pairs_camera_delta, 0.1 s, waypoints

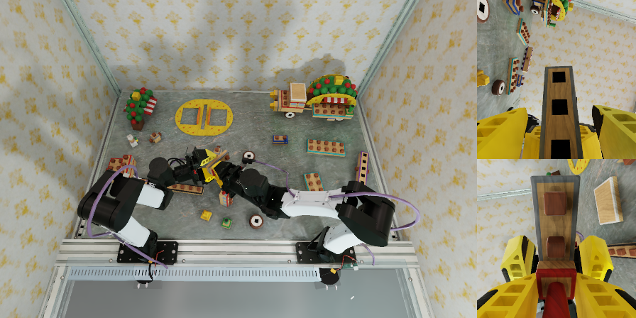R -74 39 866, -76 -40 51, 12 69 71, 31. L -82 14 892, 94 -30 15, -11 -70 -71, 62. Camera 954, 1 -49 -87

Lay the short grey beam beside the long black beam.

R: position x=+0 y=+0 z=-1 rotation rx=-0.4 ry=-0.4 rz=+0.3 grip=-31 | L: position x=-1 y=+0 z=+1 rotation rx=+0.7 ry=-0.5 rz=+0.6 grip=-1
